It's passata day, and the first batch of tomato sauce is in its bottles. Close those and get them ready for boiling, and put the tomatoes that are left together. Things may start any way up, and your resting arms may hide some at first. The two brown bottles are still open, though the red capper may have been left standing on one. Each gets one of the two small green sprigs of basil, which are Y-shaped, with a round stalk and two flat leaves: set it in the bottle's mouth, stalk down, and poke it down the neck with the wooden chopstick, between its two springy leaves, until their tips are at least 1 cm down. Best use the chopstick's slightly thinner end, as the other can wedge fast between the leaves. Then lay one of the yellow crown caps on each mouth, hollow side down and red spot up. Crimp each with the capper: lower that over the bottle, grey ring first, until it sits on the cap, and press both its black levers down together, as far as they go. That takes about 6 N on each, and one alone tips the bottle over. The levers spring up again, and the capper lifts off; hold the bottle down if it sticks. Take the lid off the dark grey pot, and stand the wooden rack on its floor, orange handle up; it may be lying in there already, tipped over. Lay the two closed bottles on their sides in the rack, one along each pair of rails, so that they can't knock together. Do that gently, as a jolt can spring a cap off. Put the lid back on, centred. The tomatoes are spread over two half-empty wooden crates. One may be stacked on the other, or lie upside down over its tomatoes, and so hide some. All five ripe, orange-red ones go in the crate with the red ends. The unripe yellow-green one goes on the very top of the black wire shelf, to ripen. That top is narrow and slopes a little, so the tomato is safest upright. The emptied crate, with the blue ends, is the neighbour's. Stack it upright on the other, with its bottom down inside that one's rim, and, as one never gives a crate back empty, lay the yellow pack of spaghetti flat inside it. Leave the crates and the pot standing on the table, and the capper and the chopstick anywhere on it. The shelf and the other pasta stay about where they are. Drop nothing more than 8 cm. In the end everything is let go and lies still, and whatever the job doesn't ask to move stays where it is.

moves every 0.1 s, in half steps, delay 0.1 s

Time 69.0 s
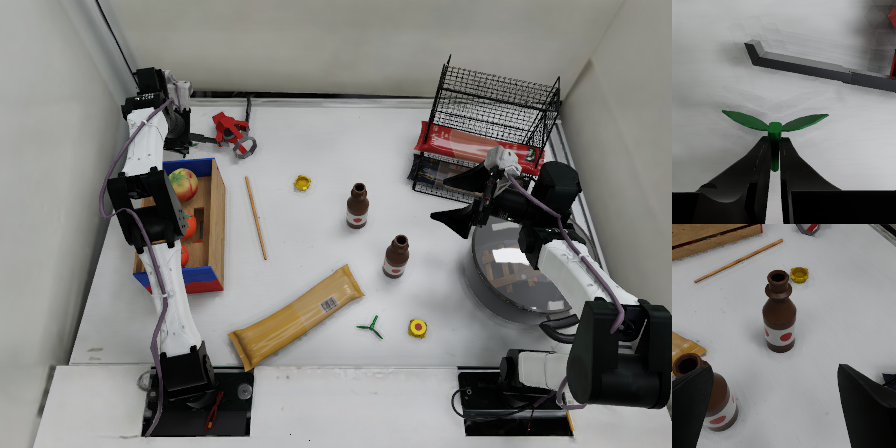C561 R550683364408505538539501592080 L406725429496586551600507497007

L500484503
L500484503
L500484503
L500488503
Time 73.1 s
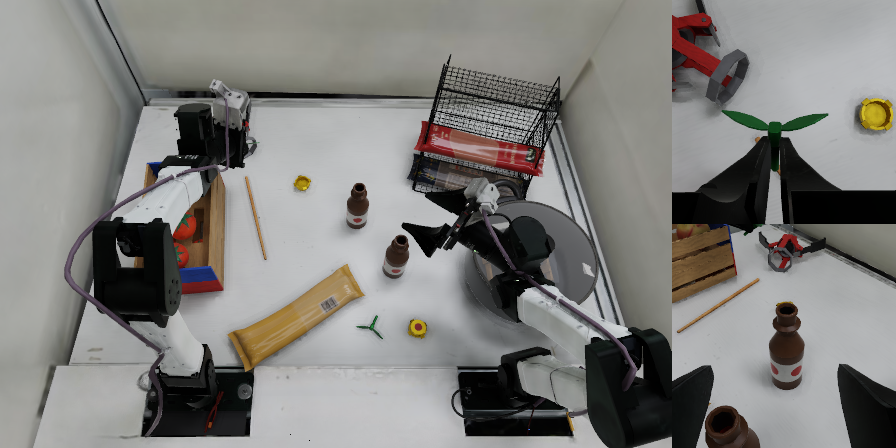C561 R537684357420489559559501581080 L450699408528548583594503466007

R503492500 L592448449539522479494
R503492500 L590448448539522479494
R503494500 L588448447539522479494
R500494500 L585450445539520479494
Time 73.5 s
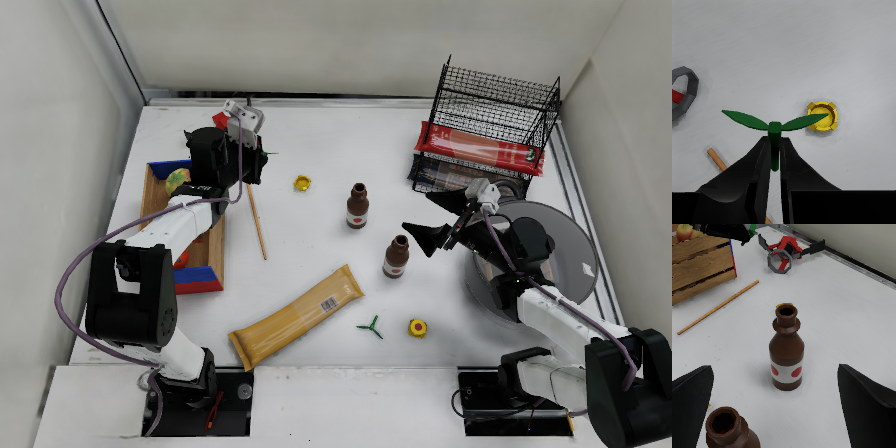C561 R537683357420488559559501581080 L462697400539535585591502458007

R500496500 L586452440538520478494
L586450440538520478494
L582450438538520478494
L580450439538518478494
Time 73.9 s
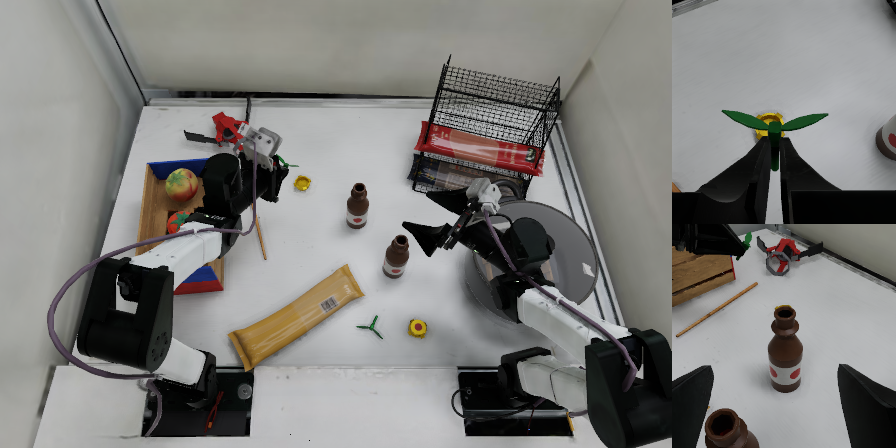C561 R538683358421488559560501580080 L474696391550521584586502449007

L575450438538518478494
L572450438538516478494
L566450441536514476494
L557452447533510477494
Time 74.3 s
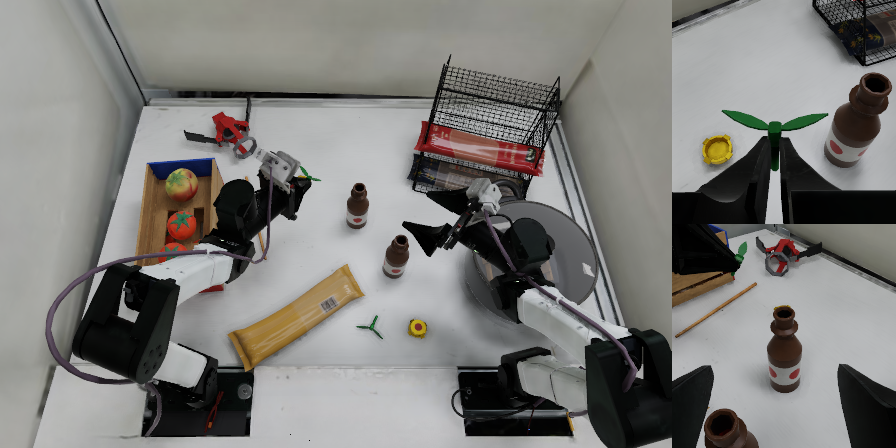C561 R538683358421487560560501580080 L486694381560507580580503440007

L545454453529508479494
L534460462525506481494
L527470468520504485494
L519480477514504488494
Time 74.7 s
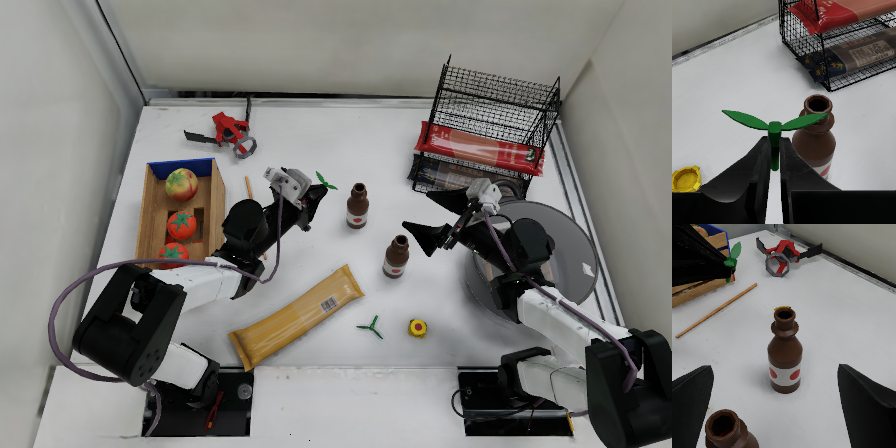C561 R538683357421487560560501580080 L494690375564493576577506436007

L516490477510502490494
L512498479509502491494
L514502476506504492494
L516502477506504492494
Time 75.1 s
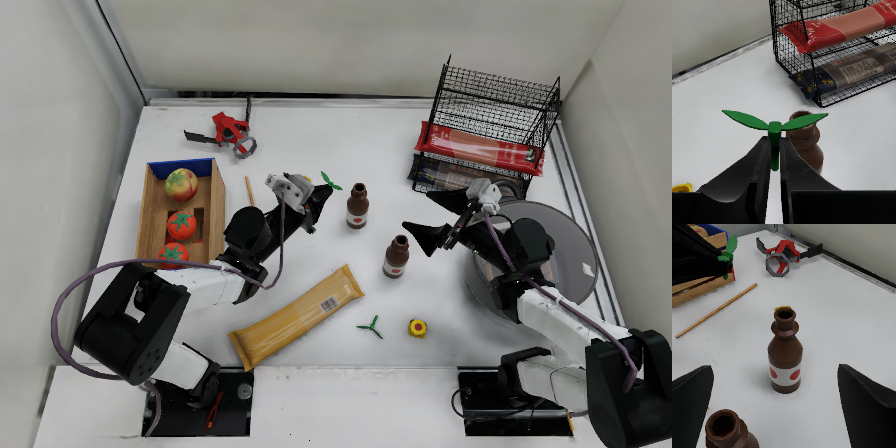C561 R538683357421487559560501580080 L496687373565487575576507435007

L515500479507504493494
L513500478506504495494
L508504481503502495494
L504504483
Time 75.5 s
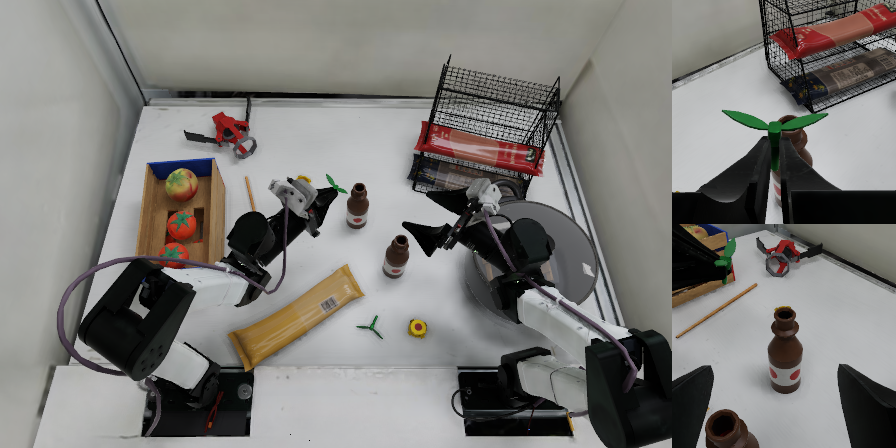C561 R538683357421487559560501580080 L498687371566485573575507434007

L502504487
L501506488
L501506488
L501506488
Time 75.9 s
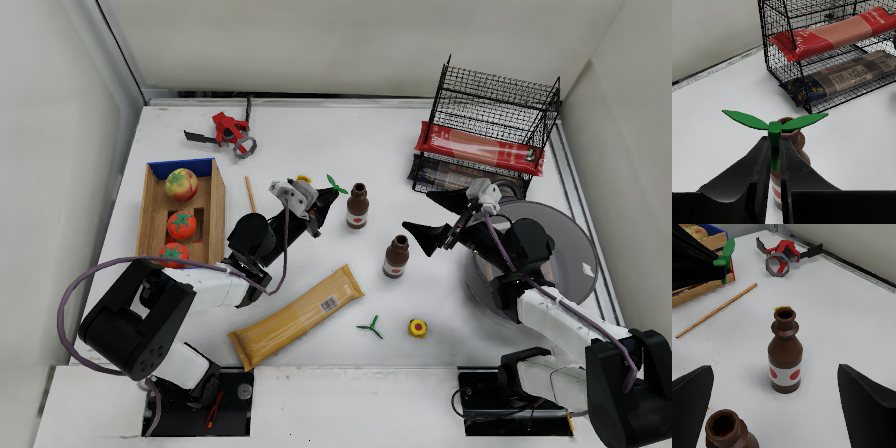C561 R538683357421487559560501580080 L499687371566484573575507434007

L501506488
L501506488
L501508488
L501506488
L502506490
L501504491
L501504491
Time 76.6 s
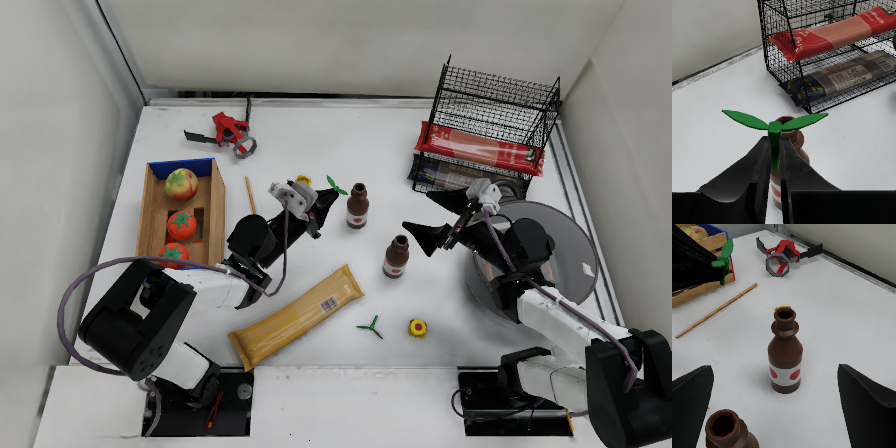C561 R538683357421487559560501580080 L499687371566483573575507434007

L500506493
L500506493
L500506493
L500506493
L500506493
L500506493
L500506493
L500506493
L502506494
L503504495
L502502497
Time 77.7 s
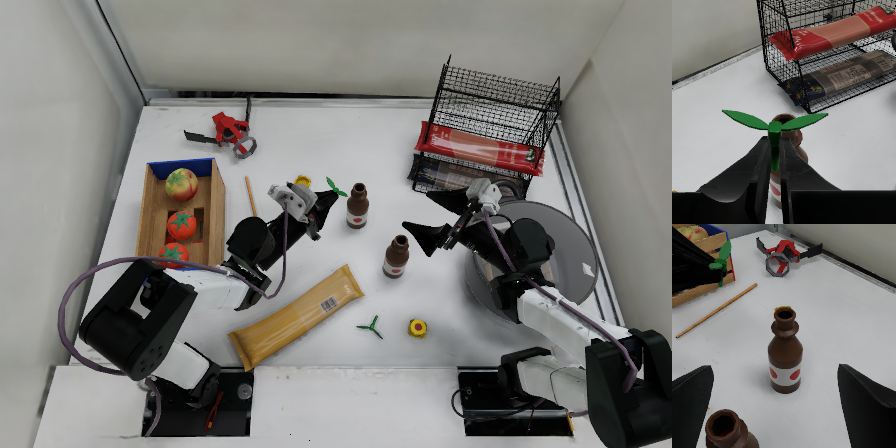C561 R538683357421487559560501580080 L499687370566483573575507434007

hold
hold
hold
L509502509
L517502514
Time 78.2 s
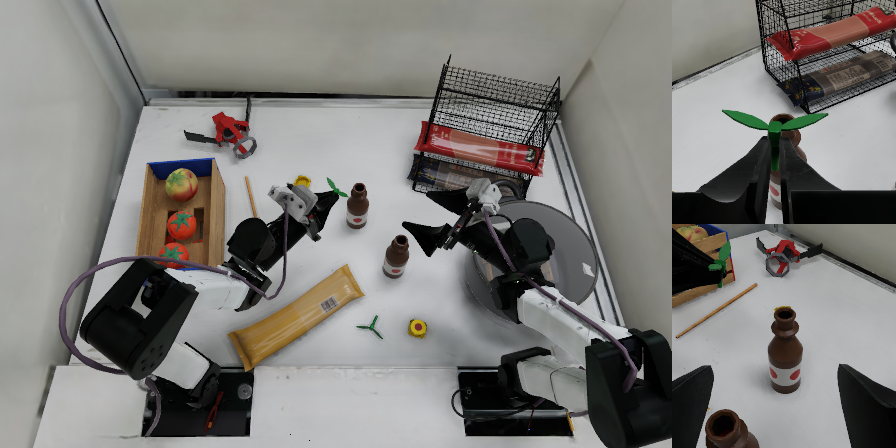C561 R538683357421487559560501580080 L499687370566483573575507434007

L536502532
L548492546
L542476544505498493494
L539476539505498493494
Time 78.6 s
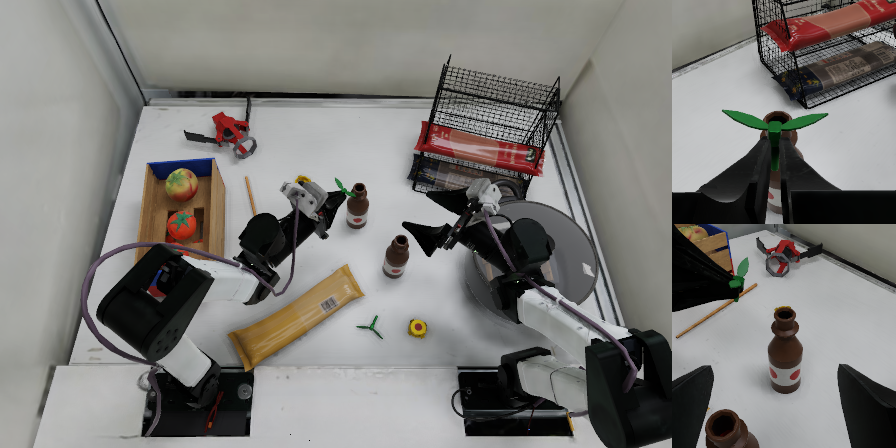C561 R538683357421487559560501580080 L504692374567486573574506433007

L530476533505498493494
L534474536506498495494
L529478532506500495494
L523478523505500496494
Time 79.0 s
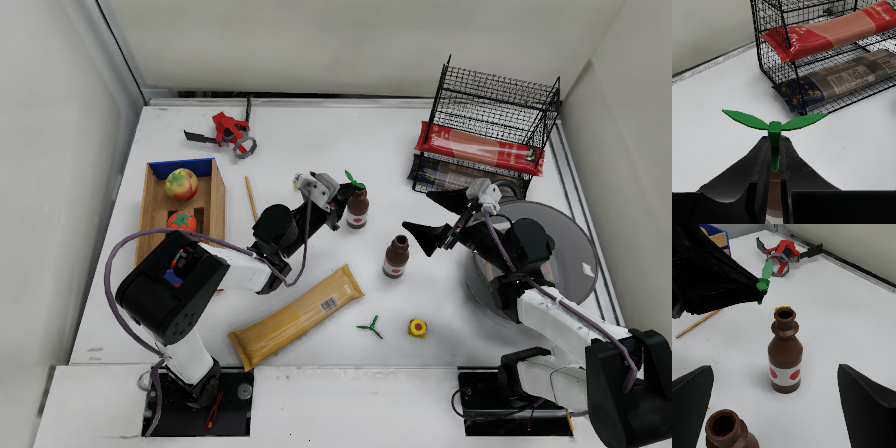C561 R538683357421487559560501580080 L508692378566486573575506434007

L518480520505500496494
L517482517505500496494
L519486518503500495494
L519488518
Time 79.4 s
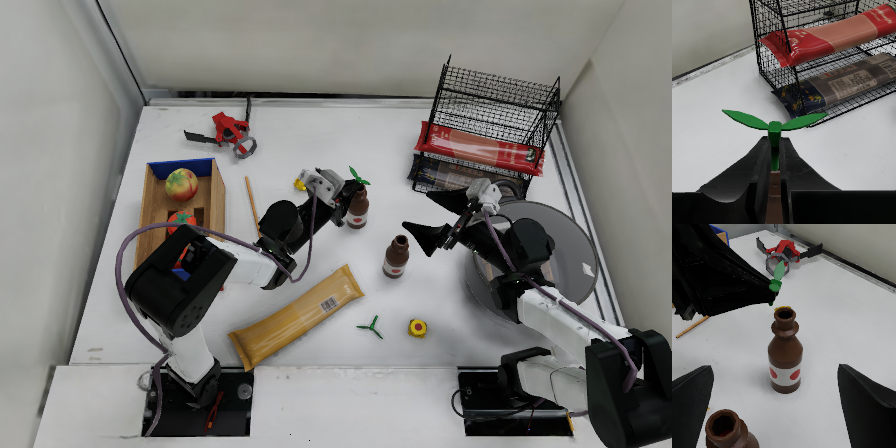C561 R538683357421487559560501580080 L510692380566485573575505434007

L514488515503500495494
L511484512506500495494
L508480510506500495494
L506478509506500495494
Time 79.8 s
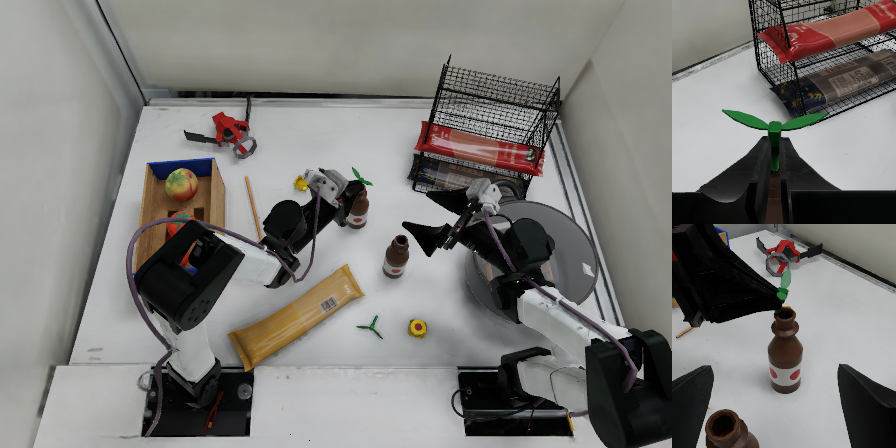C561 R538683357421487559560501580080 L512694381566486574575505434007

L506476509506500495494
L507476507505500496494
L507478507
L507478507
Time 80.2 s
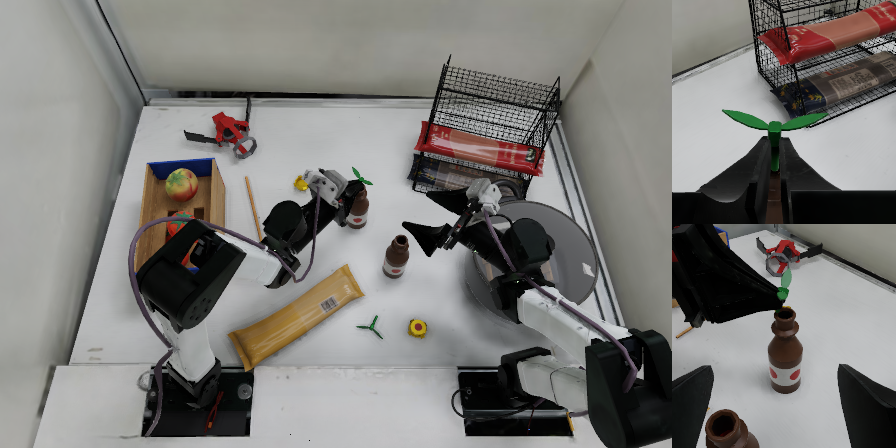C561 R538683357421487559560501580080 L512694381566485573575505434007

L507478507
L506480509
L507480507
L507478507
L506480509
L507480507
L507478507
L506478509
L507480507
L507478507
L506480509
L506478509
L507480507
L507478507
L507480507
L507478507
L506480509
L507480507
L507480507
L508484510507494497494
L509490511507490497494
L509490511507490497494
L506486512508492499494
L504480512508496499494
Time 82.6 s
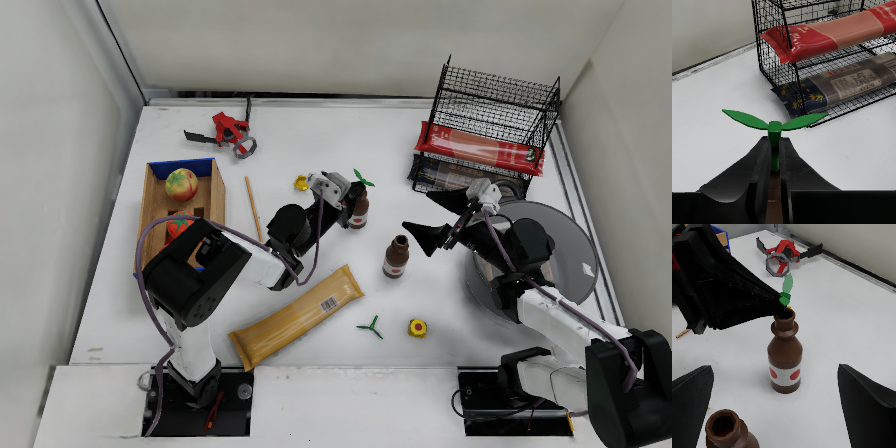C561 R538683357421487559560501580080 L513695381564485575577505436007

L503480510507498500494
L506480509507498500494
L506480509507498500494
L506480509507500500494
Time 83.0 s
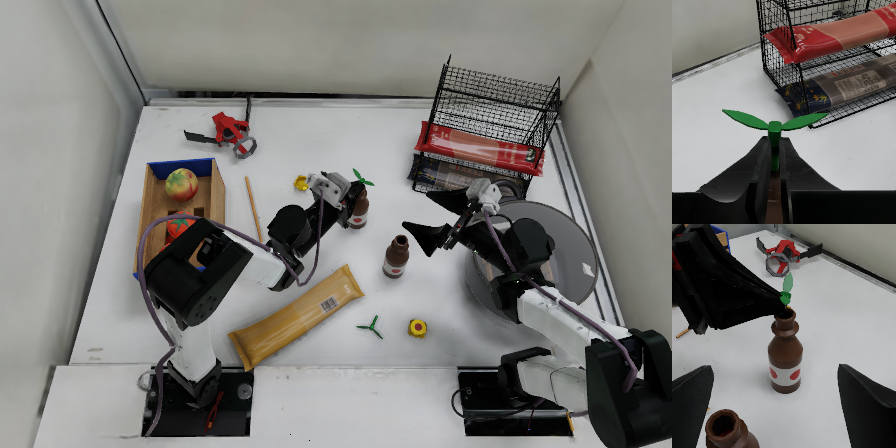C561 R538683357421487559560501580080 L512695381563484576578505437007

L506480509507500500494
L506480509507500500494
L506480509507500500494
L506480509507500500494
L506480509506500499494
L504482508
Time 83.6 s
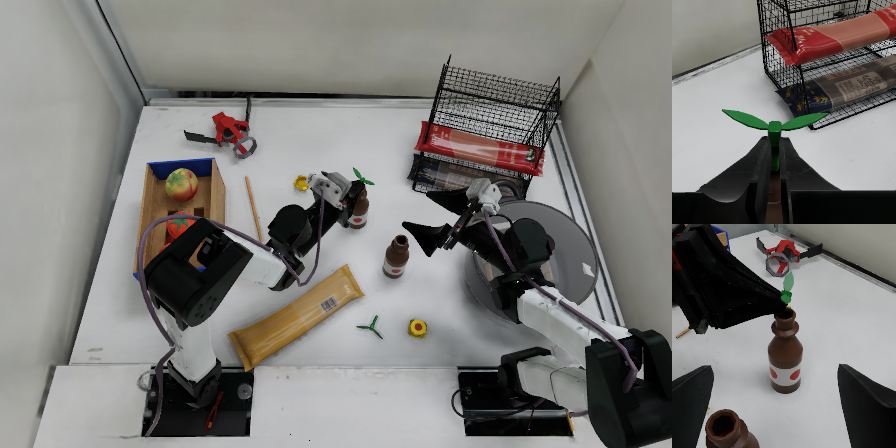C561 R538683357421487559560501580080 L513694382563484576578505437007

L502490504
hold
hold
L500496503
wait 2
L500496503
L500496503
hold
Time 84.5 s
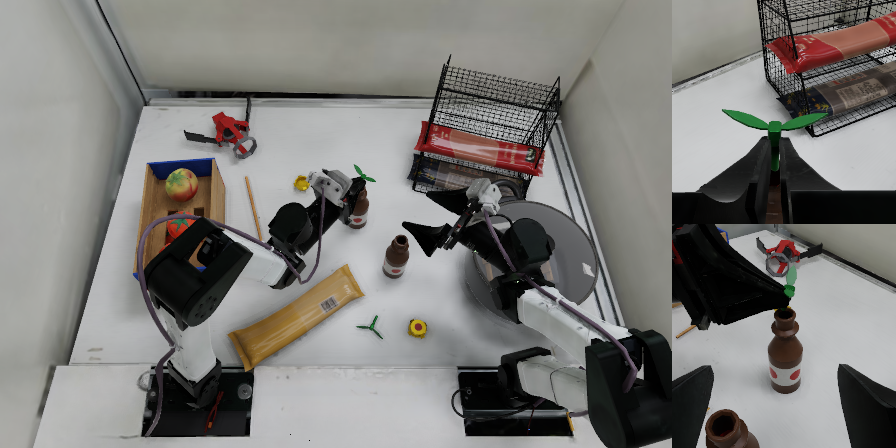C561 R538683357421487559560501580080 L513693382562482576578506437007

hold
hold
hold
hold
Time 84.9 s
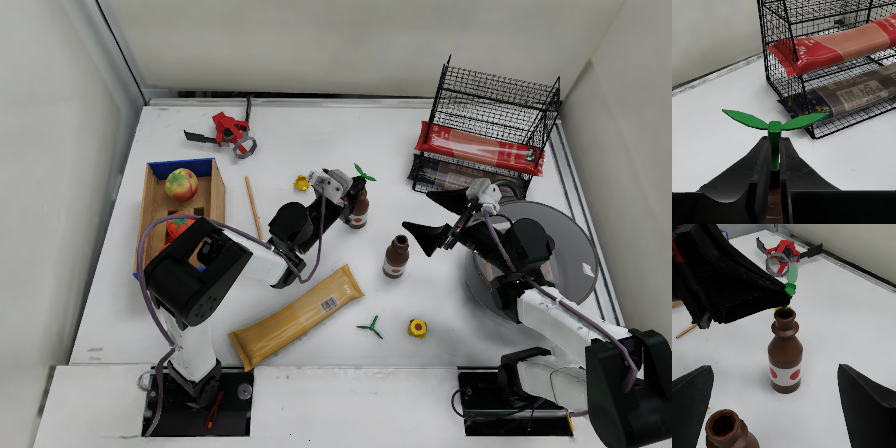C561 R538683357421487559560501580080 L513693383562482576578506437007

hold
L500502500
L500504500
L500510500
L499514502
L496520502
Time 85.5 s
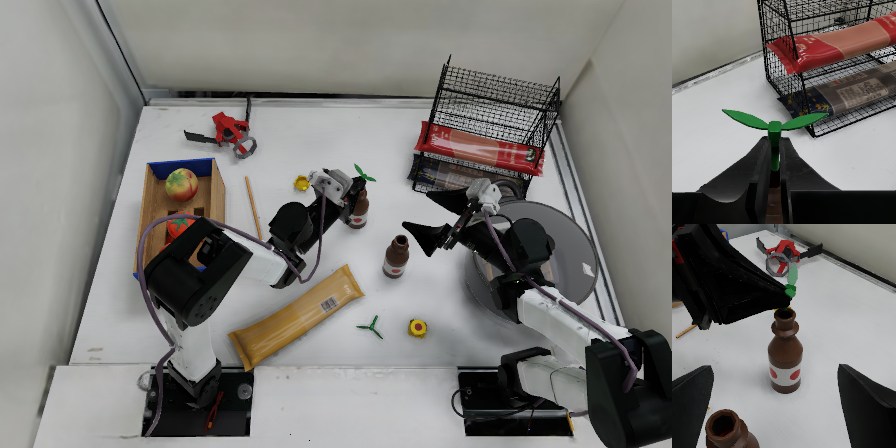C561 R538683357421487559560501580080 L513693383563483576578506437007

L494520505503498500494
L492514504
L494512501
L494512498
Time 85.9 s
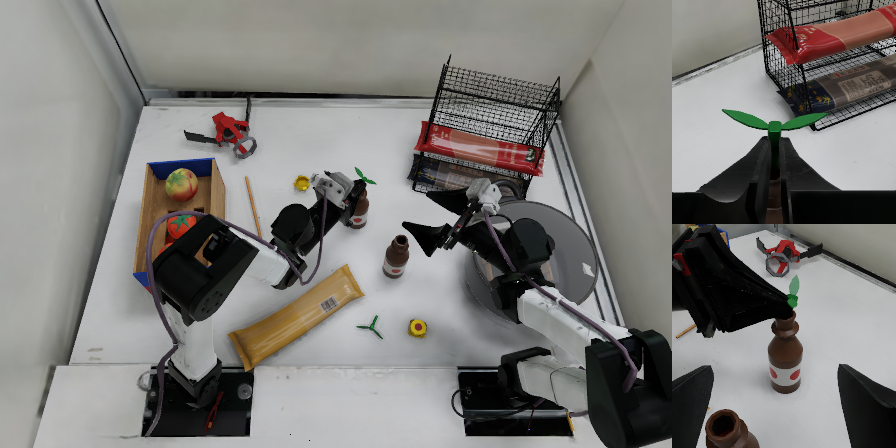C561 R538683357421487559560501580080 L513696383563484576578506437007

L494512498
L494514498
L494512498
L492512497
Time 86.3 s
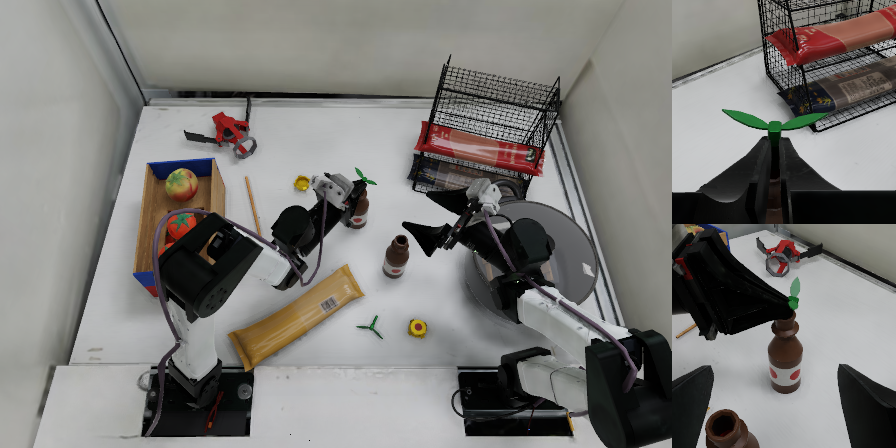C561 R538683357421487559560501580080 L514697383562482576578507438007

L492512497
L492512497
L492512497
L492512497
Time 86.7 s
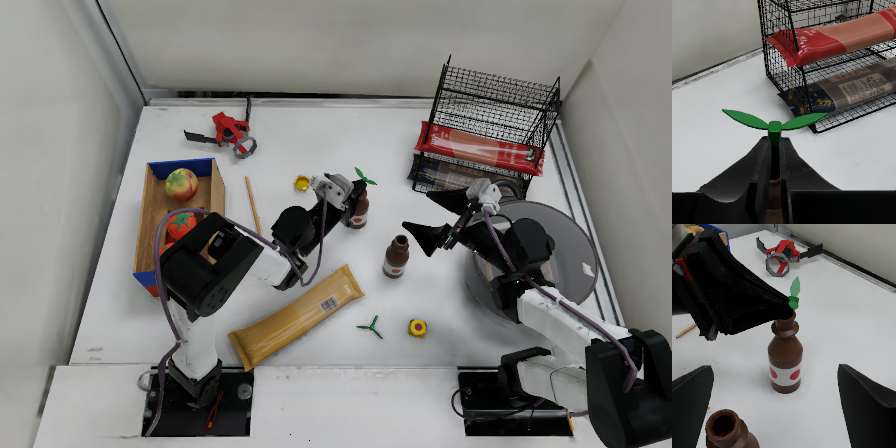C561 R538683357421487559560501580080 L514697383562482576578507438007

L492512497
L492512497
L494512498
L498512499
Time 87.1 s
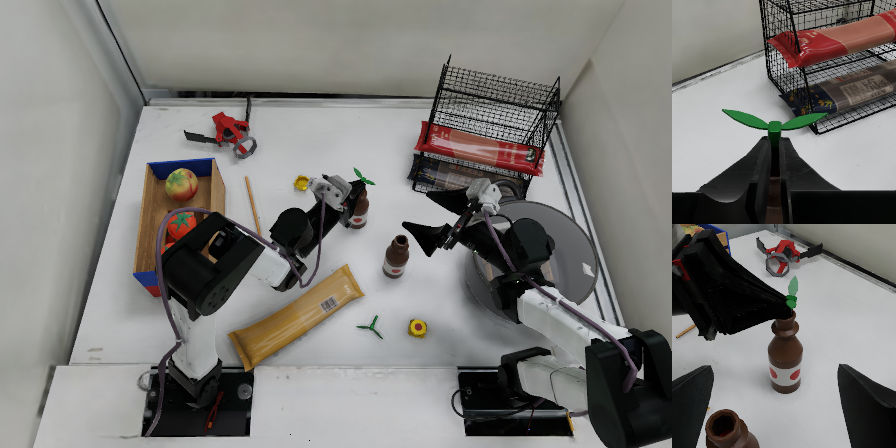C561 R538683357421487559560501580080 L513697383562480576578507438007

L501512498
L501512498
L501512498
L501512498
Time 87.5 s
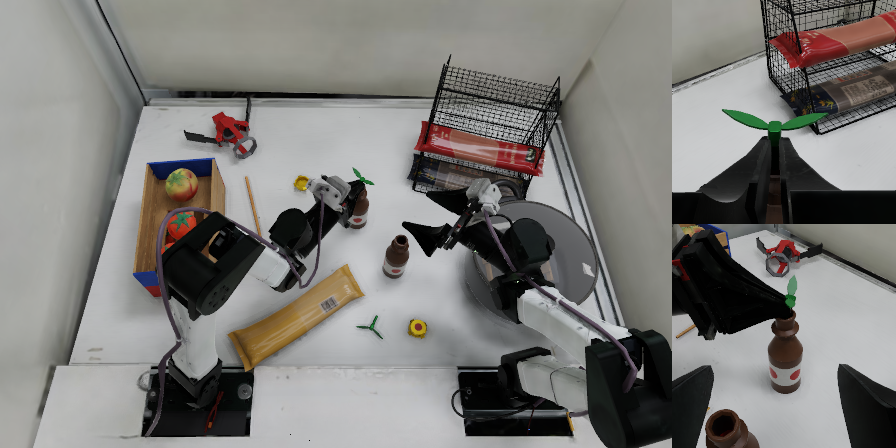C561 R538683357421487559560501580080 L513697383562480576578507438007

L501512498
L501510498
L501510498
L501510498
L501510498
L501510498
L501510498
L501510498
L501510498
L501510498
L501510498
L501510498
L501510498
L501510498
L501510498
R510496500498506499500 L501510498498500503540
R520490502494510498500 L500510500498500503540
R542480500488520496500 L500510500496500502540
R558472501480530493500 L500514500495500504532
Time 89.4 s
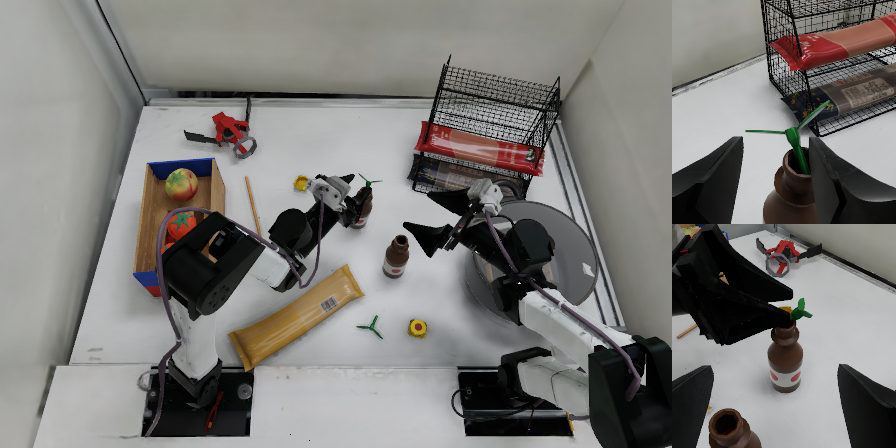C561 R538682356421487560561501580080 L512696383562479576578507438045

R573466504471540492500 L503514500495500504528
R582464508467544491500 L503514500495500504517
R587478508461546490500 L500514500495500504500
R590496507455548488500 L499514502495500504500
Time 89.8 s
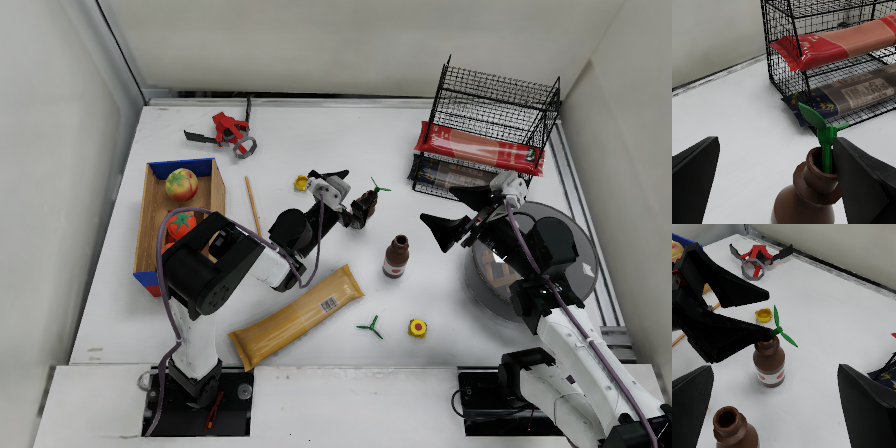C561 R546671355431491572572505569080 L512696383562479576578507438075

R575508504458540487500 L499514502495500504500
R562510502464532489500 L503514500495500504500
R542518500475522490500 L495514494495500504500
R529516501483514493500 L490512486495500504500
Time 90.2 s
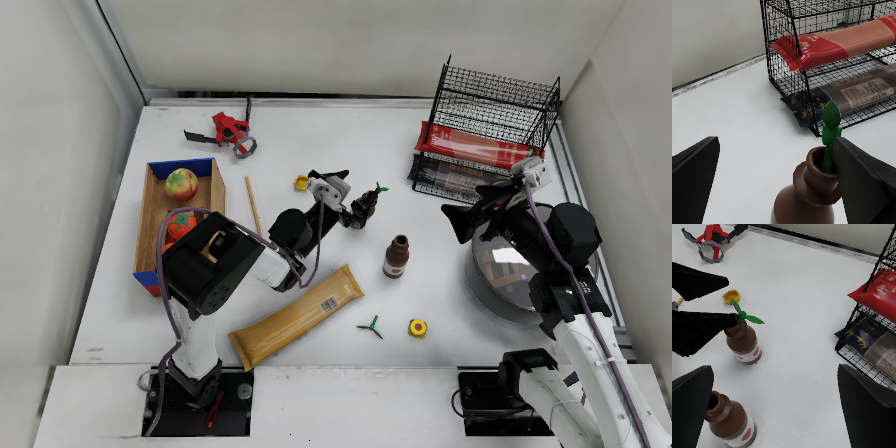C561 R554668356444504582582512556080 L513696383562479576578507438075

R519508501492508494500 L475510473495500504500
R513496502499506494500 L466508462495500504500
R514486505503504495500 L459502454
R513482506505504496500 L456496455
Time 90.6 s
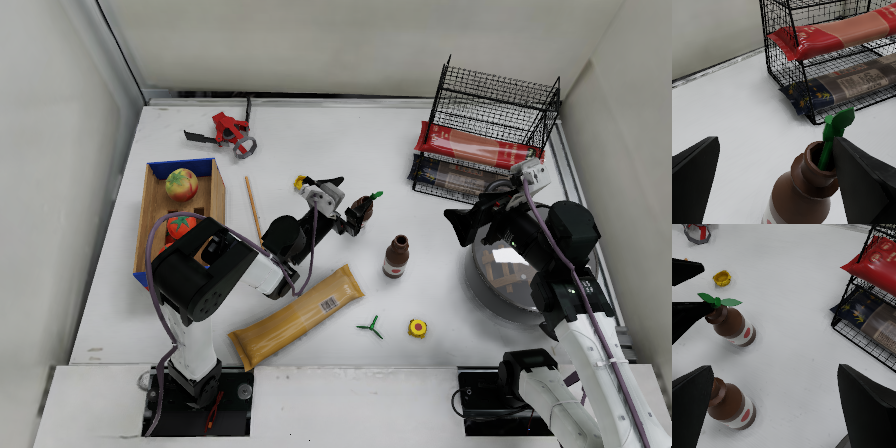C561 R556672356447513584585516551080 L509697378562481576578507438075

R511482505505504496500 L462492466
R508480506505504496500 L469486478
R508480506505502496500 L481480496
R508480506505502496500 L487476505505496496500
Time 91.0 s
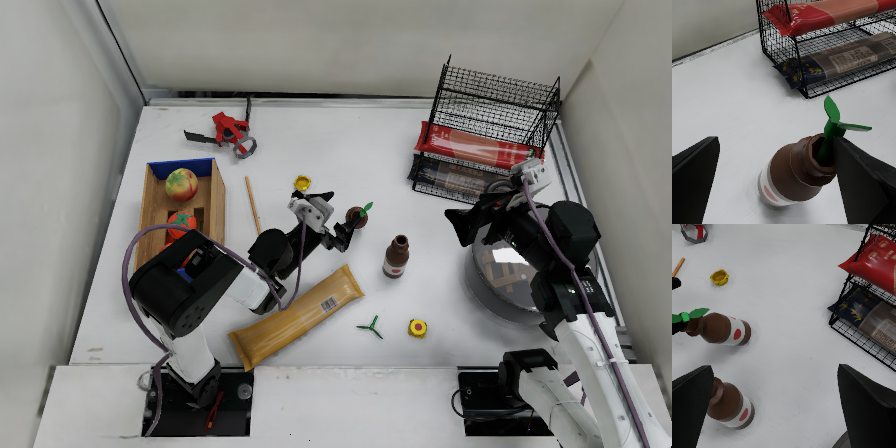C561 R556672356448514584585515550080 L504699371564485575577507436075

R507480505505502496500 L496476499500494497460
R507478505507502497500 L500480490494494501460
R507478505507502497500 L505488472484490509466
R507478505507502497500 L511500459474486513493
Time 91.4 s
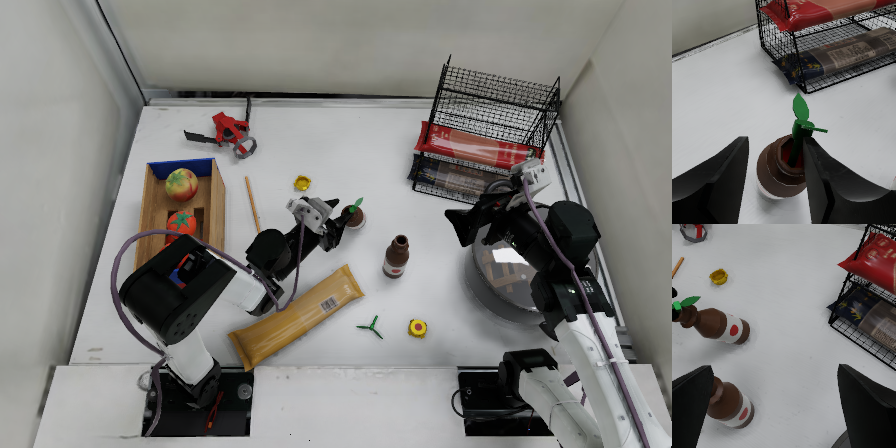C561 R557672356448514584585516550080 L504699369564488576576507436035

R508478506507502497500 L516506445467484519500
R507478505507502497500 L513506446465480519500
R507480505507502497500 L510500451463478518500
R507480505507502497500 L512492455462476515500
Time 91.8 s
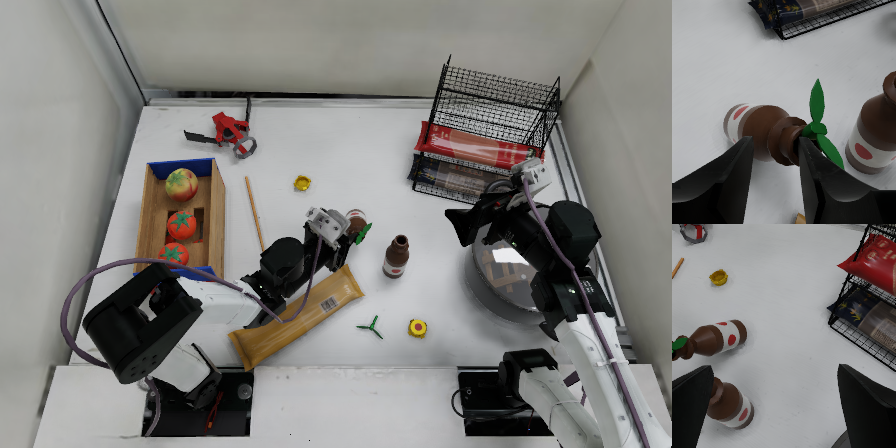C561 R557672356448514584585515550080 L507705357563513576576507436030

R507480505505502496500 L516482460464474514500
R507480505505502496500 L517478458465472512500
R507482505505502496500 L518478454465472512500
R507484505 L517482451465474512500
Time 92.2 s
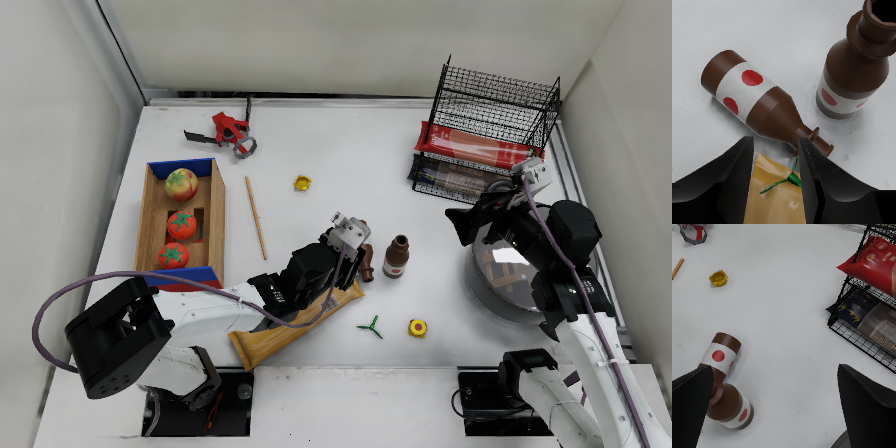C561 R557672356448513585585515550080 L510710347555539574579506439030

R507488505 L518482449466474510500
R507488505 L521486449465474512500
R507488505 L523494446464474514500
R507488505 L525496444464474514500
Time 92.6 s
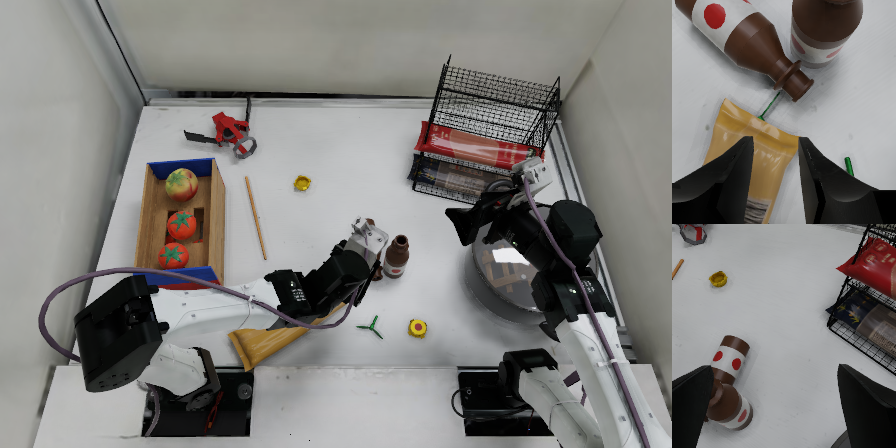C561 R557671356448513585585515550080 L512712337543561567582505443030

R507488505 L526494442464474514500
R505488503 L528494442465474512500
R505490503 L533492442465474512500
R503496502 L532494444465478508500
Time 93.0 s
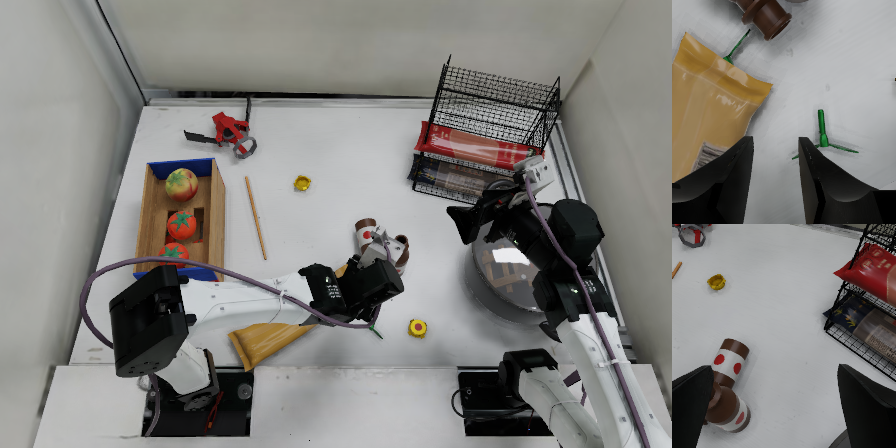C561 R557670356449512585586513550080 L514716327527579555585507448030

L531490456474482502500
L529494469481484496500
L535494481487488494500
L544496489491490489500
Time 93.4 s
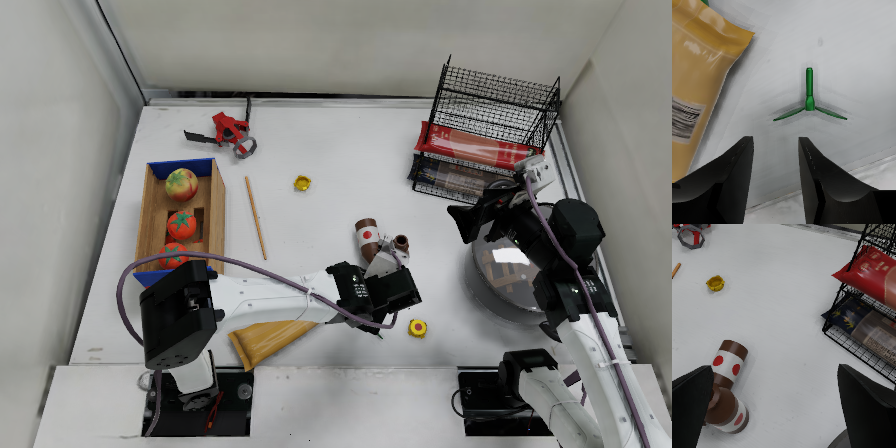C561 R557670356449512585586513550080 L513719319513589544588510453030

L549492493495492487500
L550484498499494484500
L551480504501494481500
L551480511505494479500
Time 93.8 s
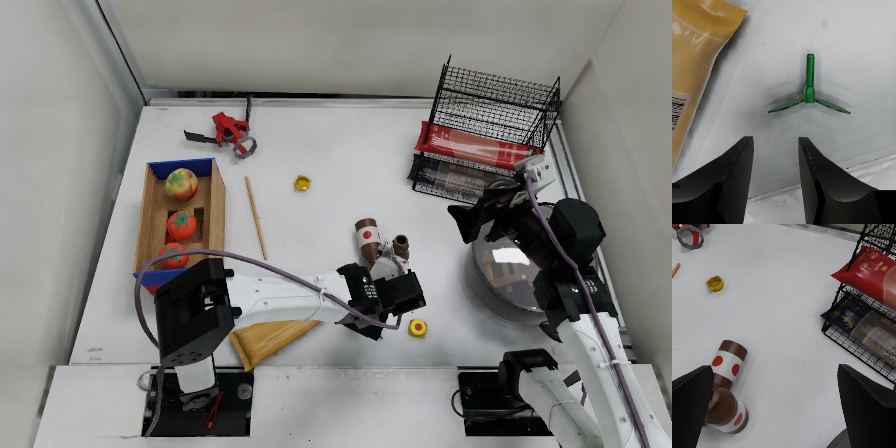C561 R557669356449512585586512550080 L513723317508592539589511455030

L550484516505494479500
L551488518507494480500
L551490518507494480500
L551486518508494479500
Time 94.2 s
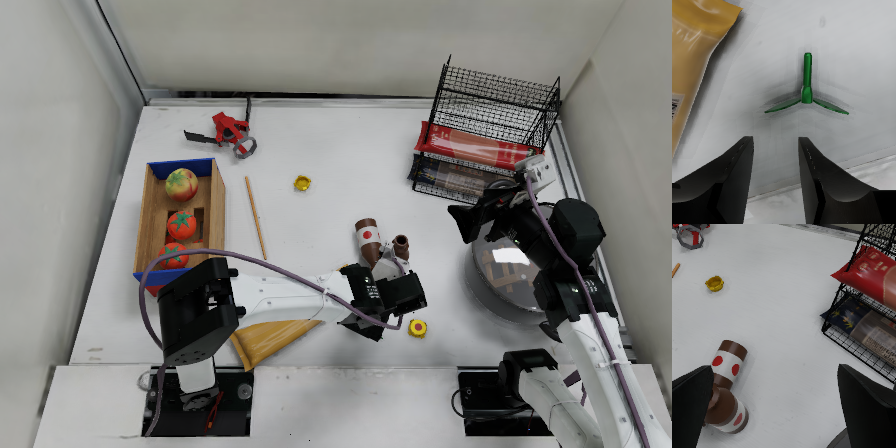C561 R557669356449512585586512550080 L513724317507592537589511455030

L551480518509494477500
L549478517509496477500
L547478516508496479500
L545478517508496479500
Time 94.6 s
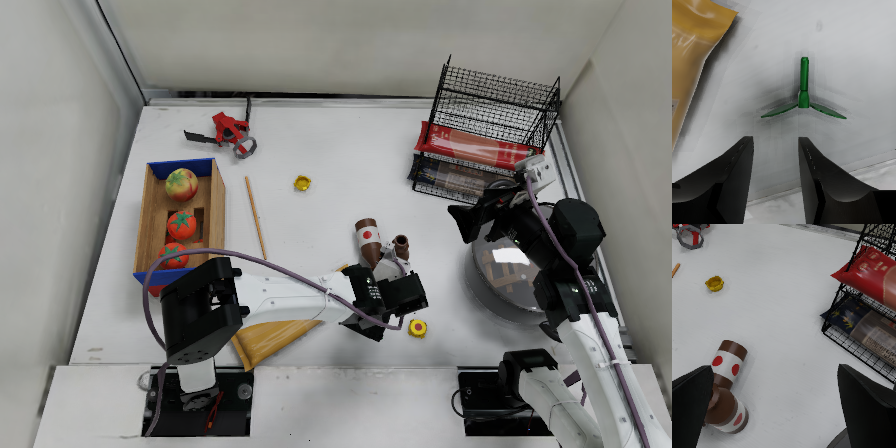C561 R557669356449512585586512550080 L514725317508592538589511455030

L545478517508496479500
L545478517508496479500
L543478515508496479500
L543478515507496480500
L541478514507496480500
L541478514507496480500
L541478514508496481500
L543478515508496481500
L543478515508496481500
L542478517508496481500
L542478517508494481500
L542478517508494481500
L542478517508496481500
L542478517508496481500
L542478517508496481500
L542478517508496481500
L542478517508496481500
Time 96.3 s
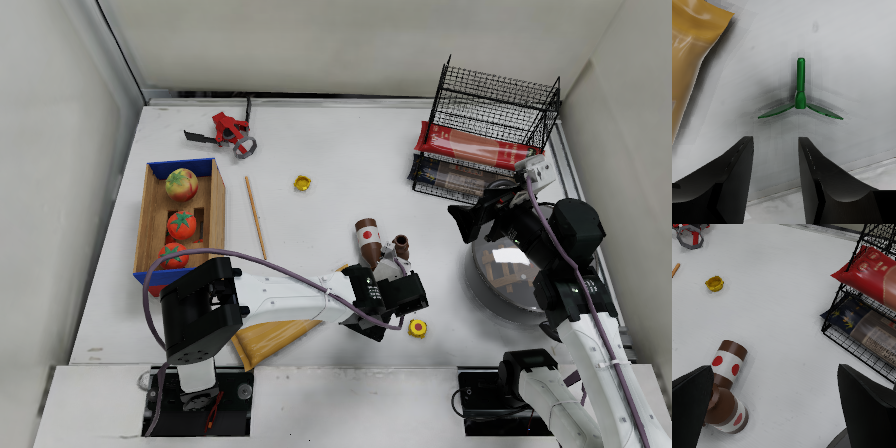C561 R557669356449512585586512550080 L515725317509592537589510455030

L540478516508496481500
L534480514507496483500
L525482513506496487500
L519484511506496492500
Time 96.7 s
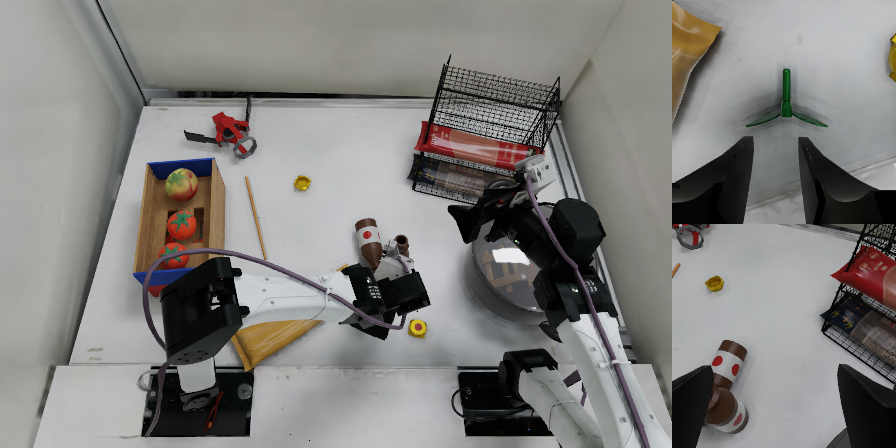C561 R557669356449512585586512550080 L517724317513591538590506456030

L515484510505498493500
L513484509505498493500
L513486509505498493500
L511486508505498493500
L513492509505498493500
L514498512505498493500
L515504513505498493500
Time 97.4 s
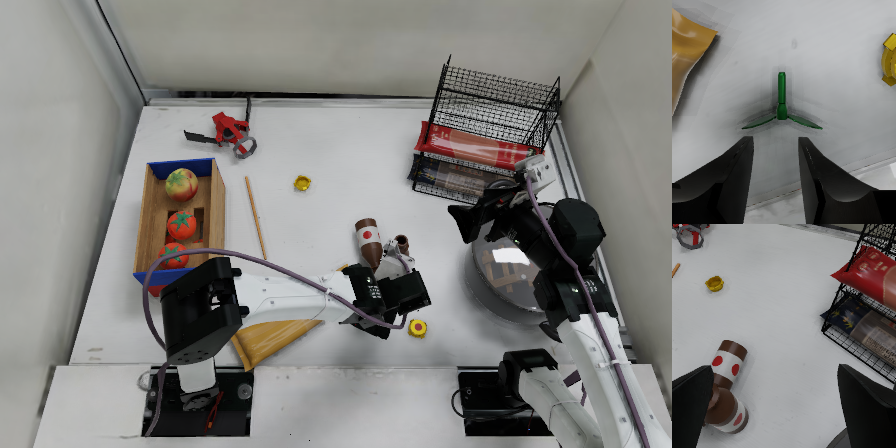C561 R557669356449512585586512550080 L518724318514591539590505456030

L514510512503498495500
L509512511
L506516512
L505518511
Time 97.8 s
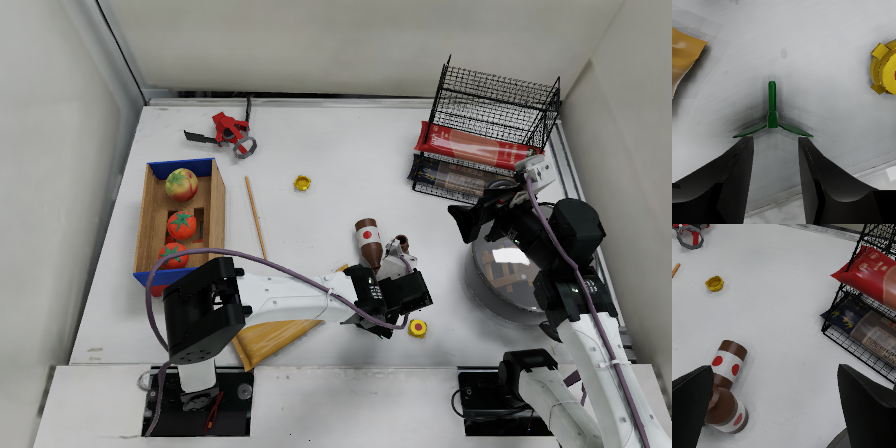C561 R557669356449512585586512550080 L520725318516591539590503456030

L504520512
L502524511
L499526512
L499526512
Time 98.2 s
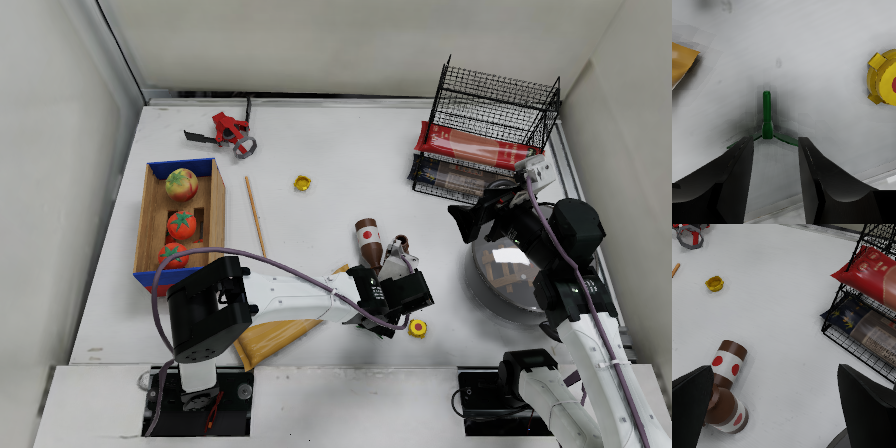C561 R557669356449512585586512550080 L521727319516590540590503457030

L500526510
L500524510
L500526510
L500526510
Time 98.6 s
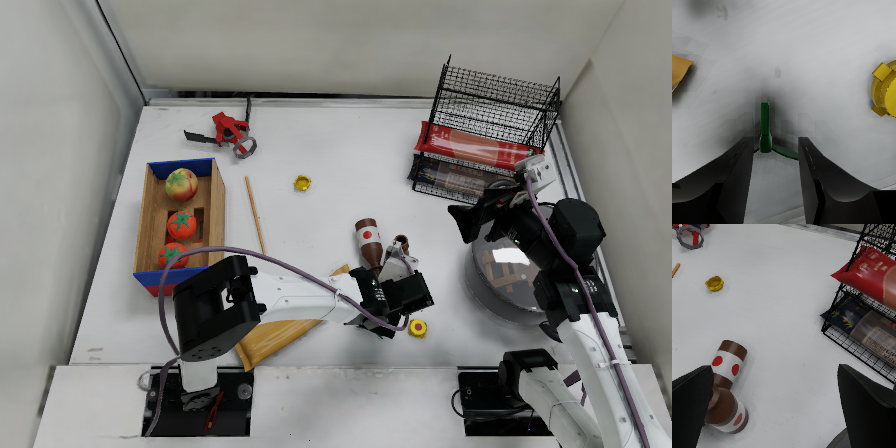C561 R557669356449512585586512549080 L522729320516590540590503457030

L499526509
L497526508
L495520507
L495520507
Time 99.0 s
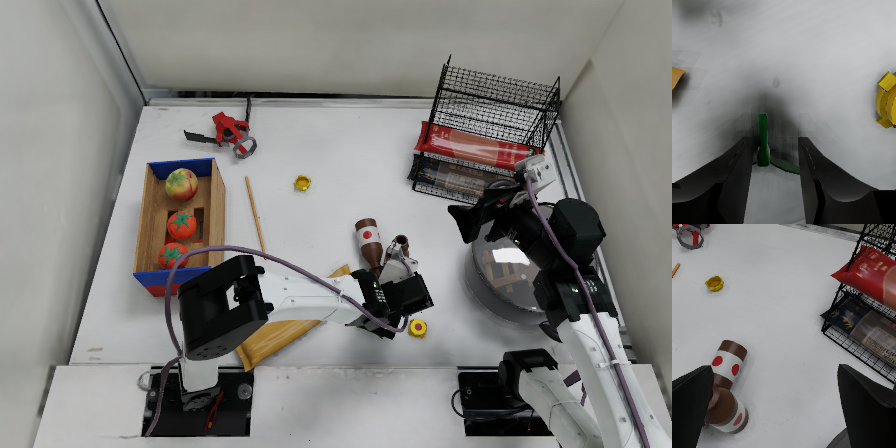C561 R557669356449512585586512549080 L522732320516590540590503457030

L495520507
L495518507
L500500500500500500500
hold
L500498500
L500496500
L498494499
L498492499
L498492499
L497492500
L497492500500500500470
